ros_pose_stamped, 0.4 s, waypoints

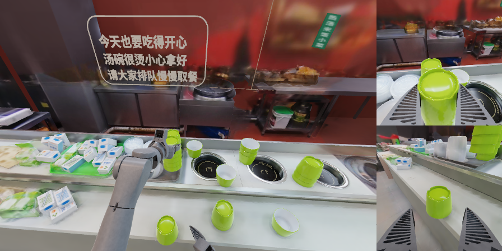R 335 49 -15, 61 61 -50, 70 -71 0, 119. L 679 110 216, 85 -15 -50, -17 -98 -1, 88. Base. Camera 59 23 734, 84 -1 -54, -1 -100 0
right_pose: {position: {x: 0.3345, y: 0.0491, z: -0.0155}, orientation: {x: -0.801, y: -0.330, z: -0.461, w: 0.191}}
right_gripper: {position: 0.1185}
left_pose: {position: {x: 0.6793, y: 0.1102, z: 0.2160}, orientation: {x: 0.864, y: -0.078, z: 0.497, w: 0.041}}
left_gripper: {position: 0.0878}
base: {forward: 0.0000, left: 0.0000, turn_left: 0.000}

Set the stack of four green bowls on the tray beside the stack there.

right_pose: {position: {x: 0.3347, y: 0.0488, z: -0.0155}, orientation: {x: -0.800, y: -0.329, z: -0.463, w: 0.192}}
left_pose: {position: {x: 0.6997, y: 0.1300, z: 0.1801}, orientation: {x: 0.865, y: -0.064, z: 0.496, w: 0.036}}
left_gripper: {position: 0.0473}
base: {forward: -0.0009, left: -0.0002, turn_left: 0.000}
